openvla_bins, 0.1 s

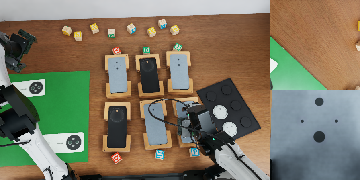R 211 121 889, -7 -16 98, 100 -7 6, 73. L -412 -144 881, 12 -5 99, 48 -87 -11, 99. Camera 916, 0 -36 -93

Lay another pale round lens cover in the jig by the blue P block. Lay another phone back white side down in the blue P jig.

128 128 128 128 129 128 157 116 145 128 110 121 106 238
